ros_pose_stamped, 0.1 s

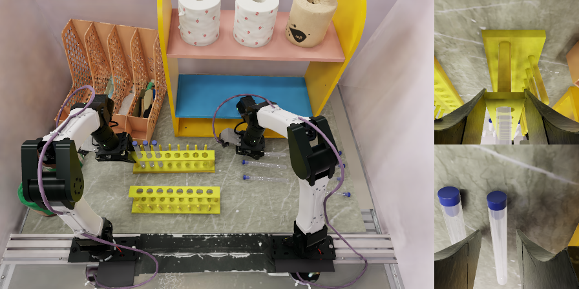R 339 -183 15, -1 10 -100, 100 -2 -1, 35. L 289 251 79, -1 -13 -99, 100 2 -1, 37. Camera -187 2 942, 52 -4 -85, -2 -100 4
right_pose: {position: {x: 0.3386, y: -0.1834, z: 0.0148}, orientation: {x: -0.714, y: -0.698, z: -0.031, w: 0.037}}
right_gripper: {position: 0.0354}
left_pose: {position: {x: 0.2888, y: 0.2505, z: 0.0789}, orientation: {x: 0.700, y: 0.711, z: -0.050, w: 0.045}}
left_gripper: {position: 0.0367}

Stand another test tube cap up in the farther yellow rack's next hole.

right_pose: {position: {x: 0.3388, y: -0.1834, z: 0.0148}, orientation: {x: -0.714, y: -0.698, z: -0.031, w: 0.037}}
right_gripper: {position: 0.0311}
left_pose: {position: {x: 0.2889, y: 0.2505, z: 0.0791}, orientation: {x: 0.700, y: 0.711, z: -0.049, w: 0.044}}
left_gripper: {position: 0.0177}
